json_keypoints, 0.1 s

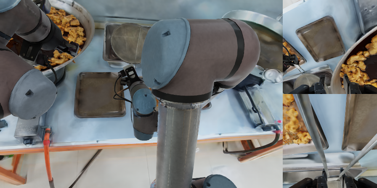R 540 -139 152, 82 -3 -58, 6 100 2, 27. L 466 121 382, 47 -22 -85, 40 92 -2, 38. Camera -9 6 829, 55 -21 -81, -12 -98 17
{"right": {"points": [442.1, -134.7, 221.0, 538.7, -161.8, 151.2, 541.4, -115.4, 152.3]}, "left": {"points": [409.3, 147.4, 485.0, 477.2, 147.3, 381.9, 454.3, 94.1, 383.1]}}

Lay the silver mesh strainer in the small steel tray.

{"right": {"points": [430.8, -126.9, 220.5, 528.4, -140.7, 151.3, 529.6, -120.3, 151.9]}, "left": {"points": [417.3, 128.6, 474.2, 486.1, 125.4, 371.7, 461.0, 72.6, 373.2]}}
